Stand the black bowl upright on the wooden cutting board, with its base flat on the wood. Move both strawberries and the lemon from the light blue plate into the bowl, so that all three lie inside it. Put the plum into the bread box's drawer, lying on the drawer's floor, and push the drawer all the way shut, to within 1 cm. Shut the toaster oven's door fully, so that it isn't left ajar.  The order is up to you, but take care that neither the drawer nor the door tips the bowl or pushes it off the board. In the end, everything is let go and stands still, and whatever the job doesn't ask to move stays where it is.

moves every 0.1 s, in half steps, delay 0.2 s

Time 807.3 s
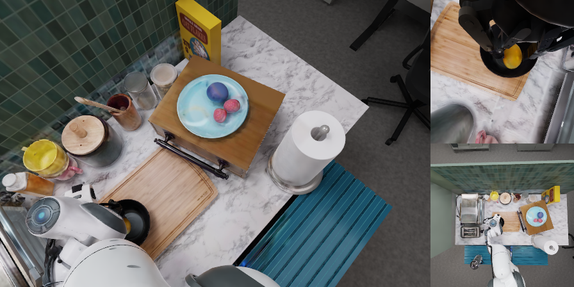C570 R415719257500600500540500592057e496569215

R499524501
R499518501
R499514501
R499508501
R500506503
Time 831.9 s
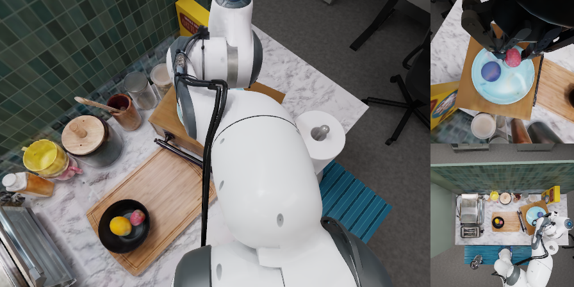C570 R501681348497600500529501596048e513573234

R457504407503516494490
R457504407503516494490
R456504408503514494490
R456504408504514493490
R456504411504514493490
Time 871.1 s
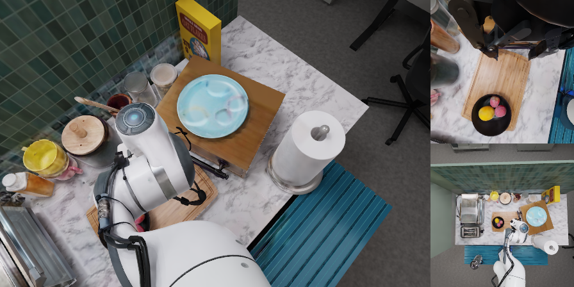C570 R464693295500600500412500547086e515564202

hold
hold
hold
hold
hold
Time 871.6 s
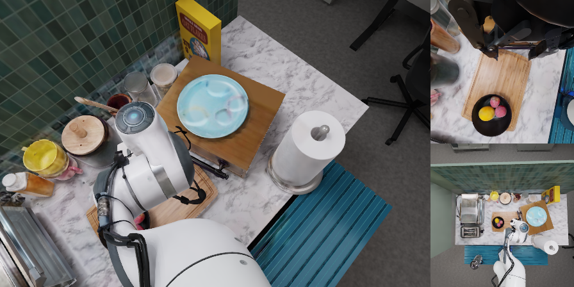C570 R463693296500600500412500547086e515564202

hold
hold
hold
hold
hold
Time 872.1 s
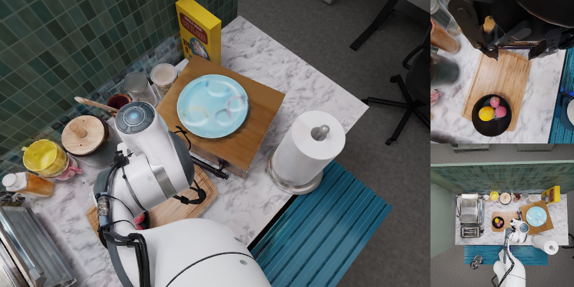C570 R463693296500600500412500547086e515564202

hold
hold
hold
hold
hold
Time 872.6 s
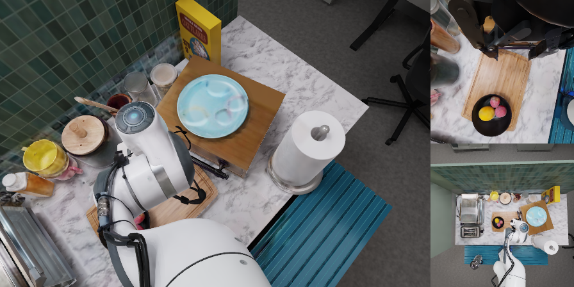C570 R463693296500600500412500547086e515564202

done
